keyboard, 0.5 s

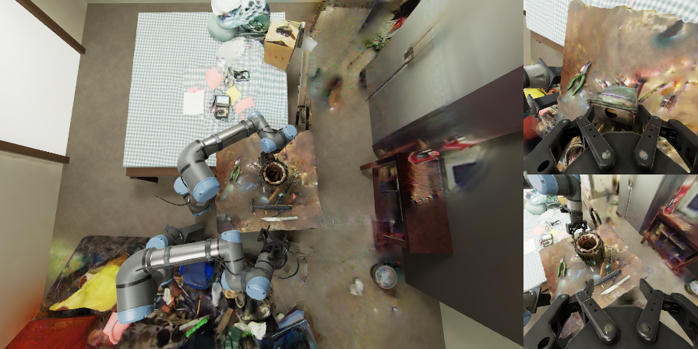R 76 967 -124, 30 78 54, 88 0 -48, 87. L 43 1230 316, -34 93 -15, 84 37 39, 84. Camera 1391, 0 99 15, 100 0 0

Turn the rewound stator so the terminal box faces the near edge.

L> a5 f1 s1 q2 x1
